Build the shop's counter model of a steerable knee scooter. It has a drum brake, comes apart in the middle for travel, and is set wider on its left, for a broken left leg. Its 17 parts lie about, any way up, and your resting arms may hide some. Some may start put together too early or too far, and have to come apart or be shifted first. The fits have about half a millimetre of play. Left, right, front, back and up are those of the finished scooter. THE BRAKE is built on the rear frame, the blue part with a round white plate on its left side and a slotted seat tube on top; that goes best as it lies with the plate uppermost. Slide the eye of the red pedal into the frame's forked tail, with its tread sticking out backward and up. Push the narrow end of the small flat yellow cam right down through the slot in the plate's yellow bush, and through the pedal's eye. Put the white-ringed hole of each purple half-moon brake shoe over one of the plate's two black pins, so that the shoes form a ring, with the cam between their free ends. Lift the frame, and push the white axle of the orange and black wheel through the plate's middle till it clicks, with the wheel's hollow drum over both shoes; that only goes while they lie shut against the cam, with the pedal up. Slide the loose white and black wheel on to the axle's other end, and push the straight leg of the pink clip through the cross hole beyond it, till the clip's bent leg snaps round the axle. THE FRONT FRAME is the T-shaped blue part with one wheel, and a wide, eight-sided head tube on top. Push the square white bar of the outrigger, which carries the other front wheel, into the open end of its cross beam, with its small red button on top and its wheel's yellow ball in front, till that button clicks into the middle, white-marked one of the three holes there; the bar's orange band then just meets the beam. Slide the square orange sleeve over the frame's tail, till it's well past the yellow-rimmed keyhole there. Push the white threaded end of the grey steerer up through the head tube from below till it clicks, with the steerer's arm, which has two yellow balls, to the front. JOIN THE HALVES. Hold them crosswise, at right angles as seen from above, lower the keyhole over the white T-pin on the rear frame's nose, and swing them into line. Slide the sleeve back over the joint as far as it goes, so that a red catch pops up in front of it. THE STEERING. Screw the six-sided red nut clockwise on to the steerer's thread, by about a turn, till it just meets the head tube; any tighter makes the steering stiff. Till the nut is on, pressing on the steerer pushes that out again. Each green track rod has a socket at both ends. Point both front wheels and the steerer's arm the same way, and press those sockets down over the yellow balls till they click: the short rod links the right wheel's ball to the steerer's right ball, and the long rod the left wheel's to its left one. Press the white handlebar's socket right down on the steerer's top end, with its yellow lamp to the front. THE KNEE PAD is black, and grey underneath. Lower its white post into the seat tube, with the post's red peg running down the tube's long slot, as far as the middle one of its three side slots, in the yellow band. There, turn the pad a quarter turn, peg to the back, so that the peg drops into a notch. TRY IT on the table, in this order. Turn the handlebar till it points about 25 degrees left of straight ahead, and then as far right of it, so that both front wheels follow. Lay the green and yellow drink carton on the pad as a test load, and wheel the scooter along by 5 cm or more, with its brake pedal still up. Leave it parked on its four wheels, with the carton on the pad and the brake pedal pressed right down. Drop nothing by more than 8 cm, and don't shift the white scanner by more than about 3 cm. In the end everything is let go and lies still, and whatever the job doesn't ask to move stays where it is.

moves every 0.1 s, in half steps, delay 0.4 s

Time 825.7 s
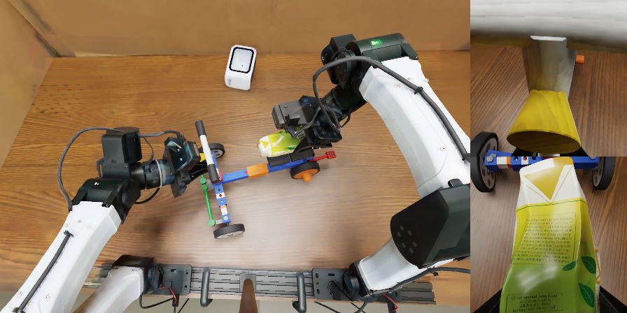C567 R526633317451586488476500597055 L481639307586542530534498406014

R498538494490498494500
R498534494492498496500
R498534494492498496500
R500530496492498496500
R500522498494498496500
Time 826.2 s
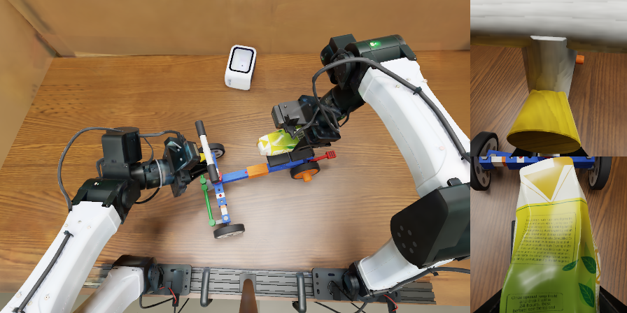C567 R526634318451586489476498597055 L481639307586542530534498406014

R500514498
R500510498
R500510498
R500500500500500500500
hold
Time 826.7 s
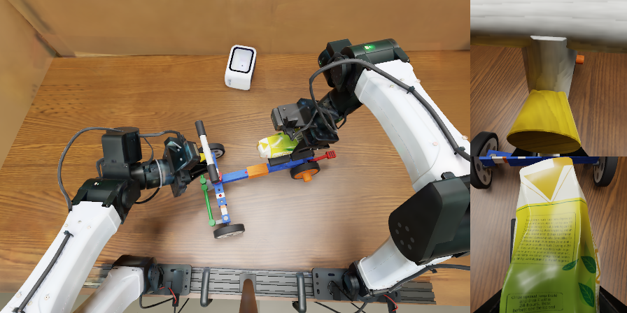C567 R526637317451586487476501597055 L481639307586542530534498406014

hold
hold
R500500500500500500525
R500500500500500500525
R500500500500500500514
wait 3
R502492504
